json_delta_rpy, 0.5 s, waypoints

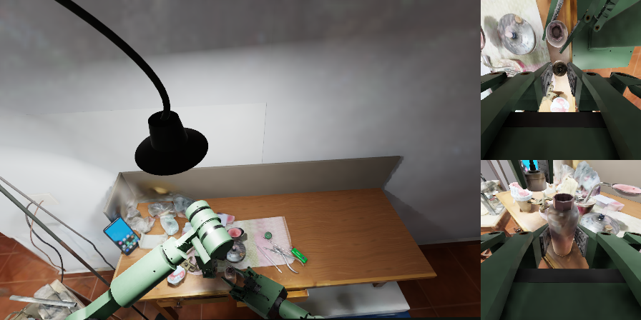R 401 45 49, 54 67 -50, 78 -63 0, 36. L 397 97 116, 0 0 -100, -100 7 0, 25. Base. Camera 111 -1 903, 71 0 -70, -1 -100 -1

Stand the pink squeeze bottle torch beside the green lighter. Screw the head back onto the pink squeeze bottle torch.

{"right": {"position": {"x": 0.1, "y": 0.1, "z": 0.1}, "grip": 0.35}, "left": {"position": {"x": -0.7, "y": -0.6, "z": 4.9}, "rotation": {"roll": 0.1, "pitch": 0.1, "yaw": -0.5}, "grip": 0.23}, "base": {"forward": -0.1, "left": 0.0, "turn_left": 0.0}}
